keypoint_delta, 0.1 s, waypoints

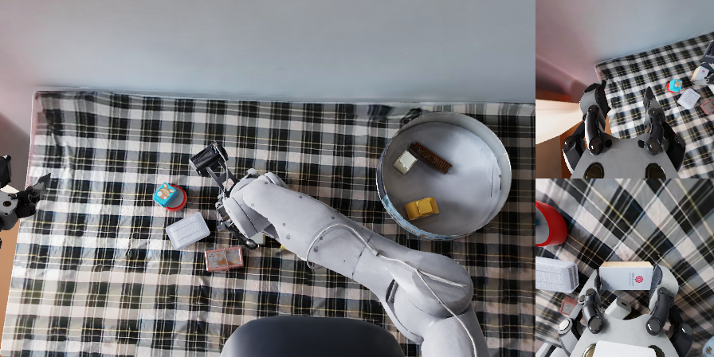R -63 1243 260, -21 94 28, 80 0 60, 85. L -418 1038 254, 28 53 80, 94 1 -33, 60. Camera 1256, 0 97 23, 100 0 0

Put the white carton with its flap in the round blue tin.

R504457499535501525469501476 L499500500506500498497500502
